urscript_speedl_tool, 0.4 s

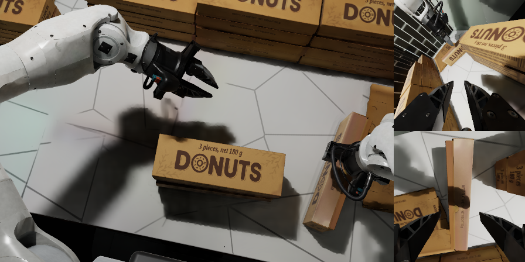R 338 941 179, 2 100 5, -92 0 40, 79. L 27 877 335, 79 56 -24, -59 62 -51, 22. Camera 1073, 0 96 26, 100 0 0

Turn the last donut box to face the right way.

speedl(in_tool([0.000, -0.001, 0.004, 0.01, 0.00, 0.01]), a=5) # right
rq_move(2) # right
speedl(in_tool([-0.002, 0.001, 0.001, -0.01, 0.01, 0.01]), a=5) # left
rq_move(189) # left
